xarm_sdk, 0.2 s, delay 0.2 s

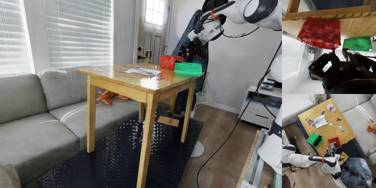R 595 -237 97, 13 84 -52, -99 8 -13, 33. Camera 79 701 146, 64 -70 -32, -72 -69 7
arm.set_servo_cartesian([595.3, -237.3, 97.3, -166.1, 57.7, -82.7])
arm.set_gripper_position(318)

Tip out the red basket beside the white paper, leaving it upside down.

arm.set_servo_cartesian([602.1, -225.6, 72.6, -165.7, 56.2, -82.3])
arm.set_gripper_position(279)
